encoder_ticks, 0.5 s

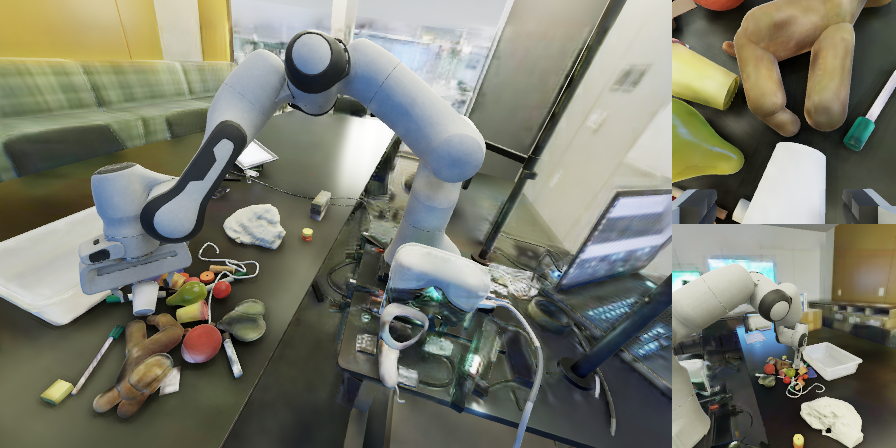R joints -1 63 31 -91 -33 142 -60, 578 318 64, -10 13 -99, 54 84 5, 70. Camera 99 640 587, 16 -83 -54, -95 -28 14
2035,2770,2406,1014,1678,3662,1366,70

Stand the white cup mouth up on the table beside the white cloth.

2055,2805,2390,1050,1671,3674,1371,70
